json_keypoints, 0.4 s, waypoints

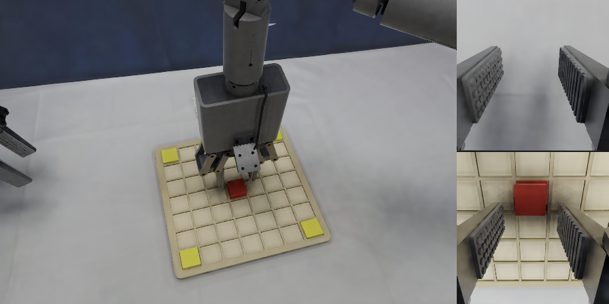R 486 10 38, 6 1 -100, -10 100 1, 41. L 516 304 88, 0 -37 -93, -100 -5 2, 42. Camera 186 62 519, 58 -8 -81, -15 -99 -1
{"right": {"points": [477.9, 8.6, 157.5, 488.6, -20.0, 37.5, 482.5, 40.7, 38.0]}, "left": {"points": [515.8, 348.9, 199.6, 484.8, 303.1, 88.7, 546.2, 305.9, 87.4]}}

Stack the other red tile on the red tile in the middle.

{"right": {"points": [478.1, 9.3, 165.8, 489.2, -20.0, 45.8, 482.9, 42.6, 46.4]}, "left": {"points": [515.7, 348.8, 199.6, 483.9, 303.0, 88.6, 547.3, 305.8, 87.5]}}
